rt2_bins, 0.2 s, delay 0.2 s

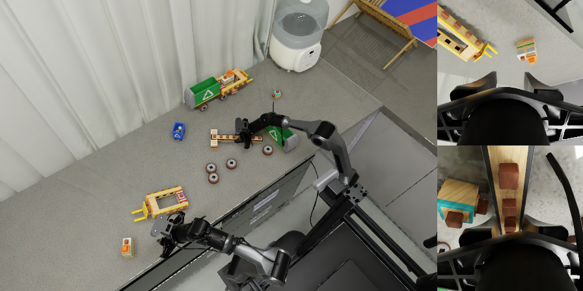R 487 -72 23, 34 48 -81, -82 57 0, 31. L 224 471 206, 54 39 -75, -58 81 0, 41. Camera -135 486 1302, 43 -30 -85, -58 -81 0

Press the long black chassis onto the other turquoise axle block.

0 128 127 152 129 128 125 255 128 128 128 128 128 128 131
